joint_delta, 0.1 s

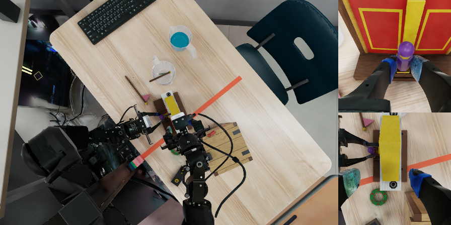R joints 41 30 -54 97 52 24 -63, 287 13 200, 16 55 -82, 96 -27 0, 61. L joints 12 -18 38 67 -22 14 -26, 256 77 50, 90 -25 -34, -27 -96 1, 18. Camera 251 21 1074, 4 5 -100, 78 -62 0

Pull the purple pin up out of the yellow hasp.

R500500500500500500500501 L535461499605502524541482
